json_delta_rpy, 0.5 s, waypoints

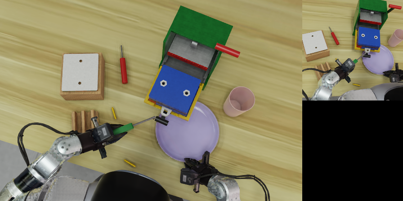R 171 -99 21, 28 61 -74, -83 -23 -51, 6. L 188 104 118, 59 -65 -48, 75 66 3, 17. Camera 73 -18 978, 25 8 -97, 31 -95 0

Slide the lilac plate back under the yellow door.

{"right": {"position": {"x": 6.3, "y": 9.6, "z": 6.7}, "rotation": {"roll": -0.5, "pitch": 0.4, "yaw": 0.0}, "grip": 0.00}, "left": {"position": {"x": -27.4, "y": 16.0, "z": -62.7}, "rotation": {"roll": -5.0, "pitch": -5.2, "yaw": 27.7}, "grip": 0.00}}
